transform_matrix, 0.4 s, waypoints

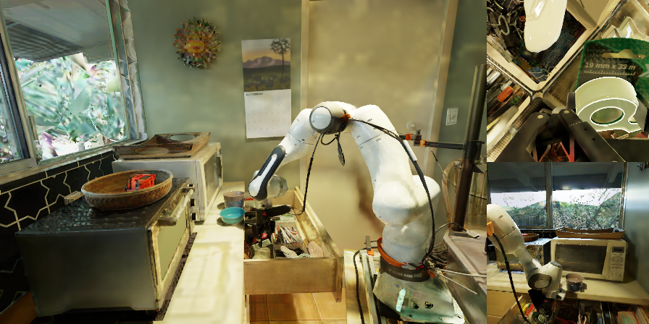R 494 -192 115, -9 22 -97, 44 88 16, 58. Camera 196 762 740, 37 -90 -22, -93 -37 -4
matrix: -0.894 0.439 -0.086 0.494 0.413 0.884 0.218 -0.192 0.172 0.160 -0.972 0.115; gripper: 0.058

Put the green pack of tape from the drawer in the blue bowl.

matrix: -0.800 0.597 -0.058 0.505 0.583 0.796 0.161 -0.202 0.142 0.095 -0.985 0.294; gripper: 0.018
